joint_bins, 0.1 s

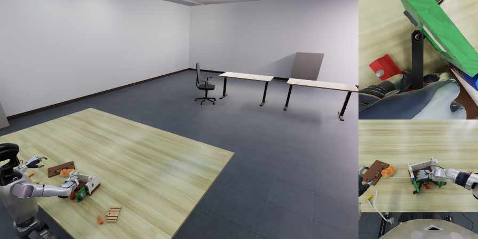R joints -59 -33 81 22 -38 -23 2, 280 7 37, -14 4 -99, 34 94 -1, 13, tips -6 82 131, -3 108 130, -12 81 87, -26 81 86, -39 85 77. L joints 45 55 11 -40 31 16 31, 241 248 216, 76 -24 -61, 65 16 75, 41, tips 0 70 136, 0 126 135, 12 82 88, 27 82 88, 40 85 79. Camera -206 -1270 1109, 76 50 -41, 55 -84 0

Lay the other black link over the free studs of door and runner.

128 129 129 130 127 128 127 0 128 128 128 128 128 128 128 128 128 128 128 128 128 128 128 128 128 128 128 128 128 128 126 128 128 128 128 128 128 128 128 128 128 128 128 128 128 128
